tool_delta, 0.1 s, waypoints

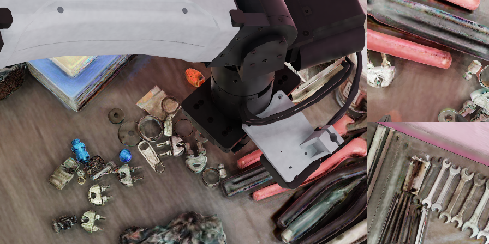R 257 502 80, 29 89 35, 77 0 -64, 98. L 50 762 312, 3 100 2, -72 3 -69, 35. Camera 819, -1 92 38, 100 1 0

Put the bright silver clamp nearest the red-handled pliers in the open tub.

R500500500 L507473514496498509499
